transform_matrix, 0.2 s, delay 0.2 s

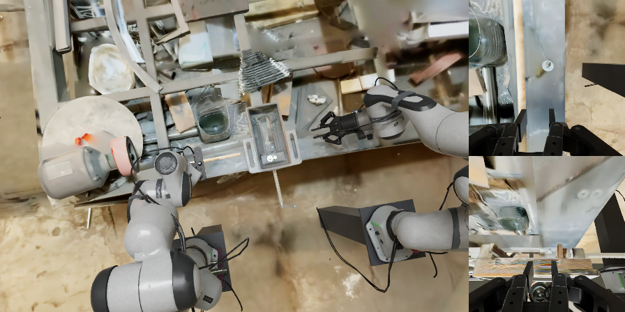R 405 -162 87, -3 81 -59, -100 -4 0, 27. L 348 379 57, 0 -3 -100, -100 -1 0, 31. Camera 230 204 1361, 11 -2 -99, -17 -99 0
right matrix: 0.022 -0.999 -0.031 0.405 -0.587 -0.038 0.809 -0.162 -0.810 0.000 -0.587 0.087; gripper: 0.027
left matrix: 0.010 -1.000 0.003 0.348 -1.000 -0.010 -0.026 0.379 0.026 -0.002 -1.000 0.057; gripper: 0.031

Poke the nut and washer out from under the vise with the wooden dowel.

right matrix: 0.022 -0.999 -0.031 0.405 -0.585 -0.038 0.810 -0.161 -0.811 0.001 -0.586 0.087; gripper: 0.026
left matrix: 0.010 -1.000 0.004 0.368 -0.998 -0.010 -0.054 0.441 0.055 -0.003 -0.999 0.054; gripper: 0.039
